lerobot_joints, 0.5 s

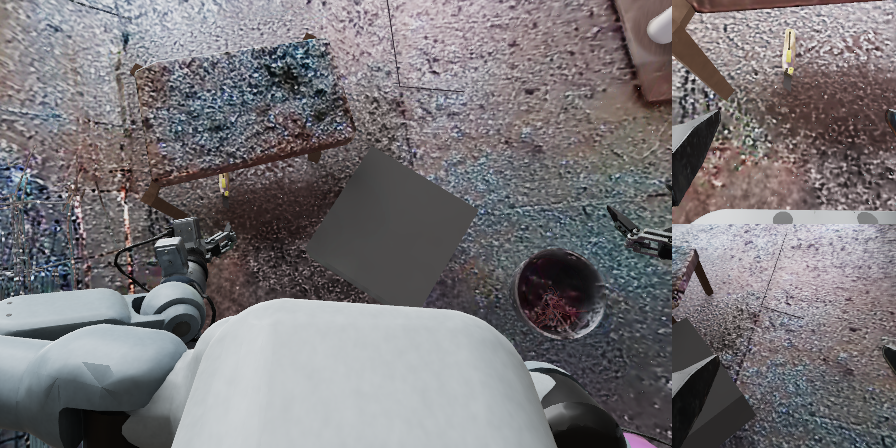R joints -133 50 110 122 51 -33 -51, 307 -449 537, 76 31 -58, 39 -92 2, 101. L joints 40 -3 63 -141 -81 -20 -63, 249 306 283, 59 14 -80, 24 -97 0, 101. Camera 109 14 1202, 18 1 -98, 7 -100 0
{"right_j1.pos": -133.2, "right_j2.pos": 49.6, "right_j3.pos": 109.9, "right_j4.pos": 122.2, "right_j5.pos": 51.5, "right_j6.pos": -32.8, "right_j7.pos": -50.7, "right_grip.pos": 100, "left_j1.pos": 39.6, "left_j2.pos": -3.2, "left_j3.pos": 63.5, "left_j4.pos": -141.0, "left_j5.pos": -80.6, "left_j6.pos": -20.4, "left_j7.pos": -62.9, "left_grip.pos": 100}

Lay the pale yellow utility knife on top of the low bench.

{"right_j1.pos": -133.2, "right_j2.pos": 49.6, "right_j3.pos": 109.9, "right_j4.pos": 122.2, "right_j5.pos": 51.5, "right_j6.pos": -32.8, "right_j7.pos": -50.7, "right_grip.pos": 100, "left_j1.pos": 39.5, "left_j2.pos": -10.1, "left_j3.pos": 63.5, "left_j4.pos": -130.3, "left_j5.pos": -80.3, "left_j6.pos": -21.9, "left_j7.pos": -59.6, "left_grip.pos": 88}
